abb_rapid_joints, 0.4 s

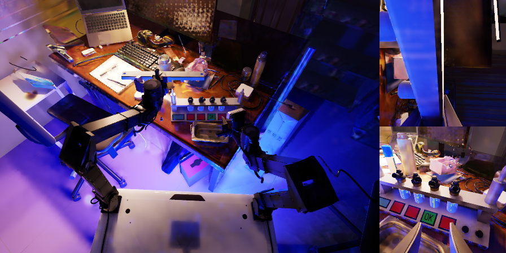R joints 19 74 19 48 -1 -2, 356 -171 127, 92 36 -18, 37 -93 2, 36. L joints -31 94 65 26 -25 -88, 472 111 259, 99 -8 -8, 7 -4 100, 17. Camera -177 -36 839, 56 3 -83, 5 -100 -1
T_ROB_R: MoveAbsJ [19.0,74.0,18.8,47.5,-0.9,-1.7], vmax, fine, tool0;
T_ROB_R: g_MoveTo 35.6;
T_ROB_L: MoveAbsJ [-31.4,93.7,64.9,26.0,-25.4,-88.3], vmax, fine, tool0;
T_ROB_L: g_MoveTo 17.0;

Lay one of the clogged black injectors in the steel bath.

T_ROB_R: MoveAbsJ [31.3,84.3,24.7,54.2,16.3,0.8], vmax, fine, tool0;
T_ROB_R: g_MoveTo 35.8;
T_ROB_L: MoveAbsJ [-24.0,87.0,60.0,28.4,-17.1,-88.7], vmax, fine, tool0;
T_ROB_L: g_MoveTo 0.0;
